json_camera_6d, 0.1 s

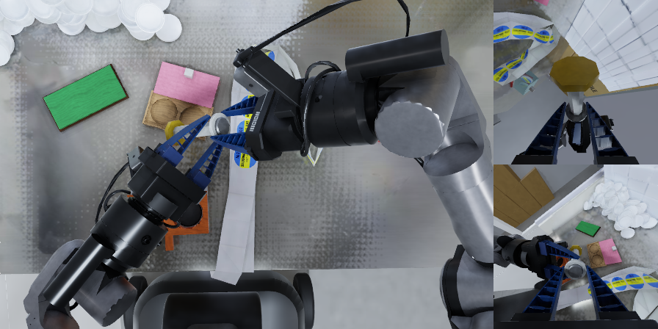R -32 -56 615, -79 4 61, 30 -84 44, 42. L -52 -50 629, 61 -78 14, -54 -53 -65, 38. Camera 839, 4 -6 -100
{"right": {"position": [-0.032, -0.056, 0.615], "rotation": [-0.533, -0.535, -0.655, 0.301, -0.844, 0.445], "gripper": 0.042}, "left": {"position": [-0.052, -0.050, 0.629], "rotation": [-0.581, -0.322, 0.748, -0.541, -0.533, -0.650], "gripper": 0.038}}

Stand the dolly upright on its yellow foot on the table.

{"right": {"position": [-0.032, -0.056, 0.615], "rotation": [-0.533, -0.535, -0.656, 0.300, -0.844, 0.445], "gripper": 0.000}, "left": {"position": [-0.052, -0.050, 0.629], "rotation": [-0.580, -0.321, 0.748, -0.543, -0.532, -0.650], "gripper": 0.038}}
